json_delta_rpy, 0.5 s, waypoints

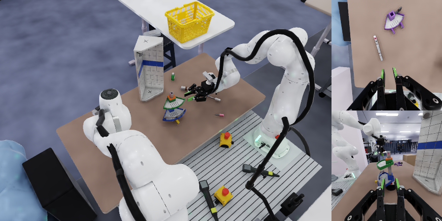R 410 -98 118, 17 99 -1, 99 -17 2, 37. L 397 393 155, 10 4 -99, 24 -97 -1, 32. Camera -274 578 1171, 50 -38 -78, -60 -80 0

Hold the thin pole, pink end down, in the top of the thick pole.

{"right": {"position": {"x": -0.1, "y": -0.1, "z": 0.0}, "grip": 0.43}, "left": {"position": {"x": 1.2, "y": 40.0, "z": -102.8}, "rotation": {"roll": 0.2, "pitch": -3.2, "yaw": 5.0}, "grip": 0.37}}
